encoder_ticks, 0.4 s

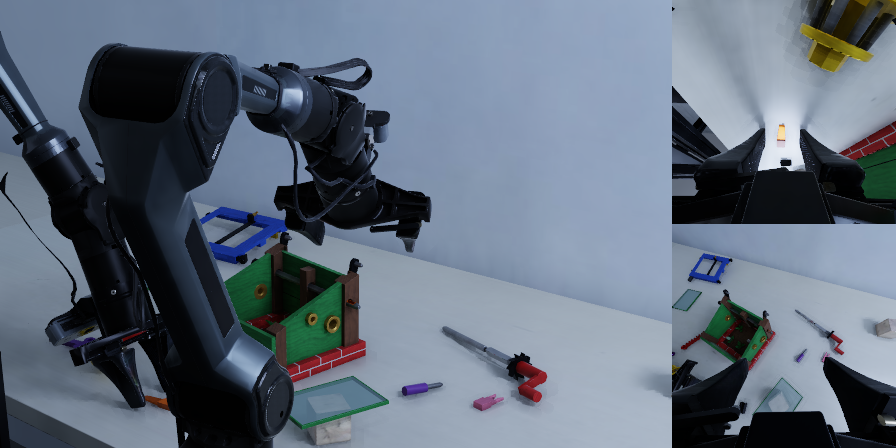R joints 15 67 -41 13 29 -20, 298 -210 207, 62 25 -74, 39 -92 1, 99. L joints -57 108 -43 -65 16 -88, 152 -13 16, 2 -42 -91, 100 5 -1, 47. Camera -577 -894 577, 73 61 -31, 64 -77 0
2219,2809,1580,2198,2377,1818,99,1404,3280,1564,1311,2234,1044,47

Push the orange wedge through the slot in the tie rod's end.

2219,2809,1580,2198,2377,1818,99,1397,3286,1560,1319,2232,1037,43
